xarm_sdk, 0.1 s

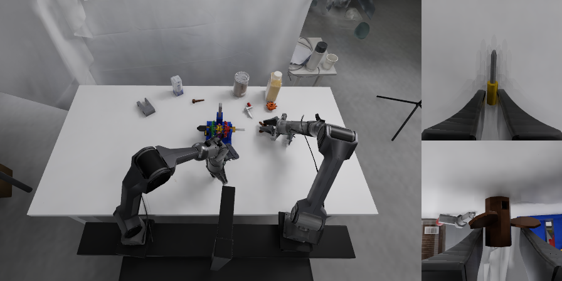R 453 -243 39, 43 75 -50, -86 51 2, 35. L 211 0 28, -1 0 -100, -88 -48 1, 8. Camera -173 38 927, 52 -2 -85, -1 -100 2
right.set_servo_cartesian([453.0, -242.7, 38.7, 177.7, 59.7, -122.7])
right.set_gripper_position(279)
left.set_servo_cartesian([211.3, 0.1, 28.3, 179.5, 0.2, -61.3])
left.set_gripper_position(66)

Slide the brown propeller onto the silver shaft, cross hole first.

right.set_servo_cartesian([457.6, -242.3, 38.5, 179.9, 59.5, -120.7])
right.set_gripper_position(275)
left.set_servo_cartesian([207.5, -4.9, 29.1, 179.9, -0.1, -63.8])
left.set_gripper_position(0)
